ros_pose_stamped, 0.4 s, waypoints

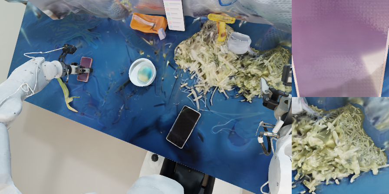R 463 -245 240, 82 11 -56, 14 -99 0, 120. L 393 623 8, 26 1 -97, 6 -100 1, 94. Camera 333 -126 775, 0 41 -91, 26 -88 -40
right_pose: {position: {x: 0.4634, y: -0.2451, z: 0.2404}, orientation: {x: -0.880, y: -0.063, z: -0.470, w: 0.031}}
right_gripper: {position: 0.1202}
left_pose: {position: {x: 0.3933, y: 0.6232, z: 0.0081}, orientation: {x: -0.991, y: -0.028, z: -0.132, w: 0.001}}
left_gripper: {position: 0.0936}

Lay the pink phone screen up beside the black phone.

left_pose: {position: {x: 0.3933, y: 0.6232, z: 0.0081}, orientation: {x: -0.991, y: -0.026, z: -0.132, w: 0.000}}
left_gripper: {position: 0.0404}
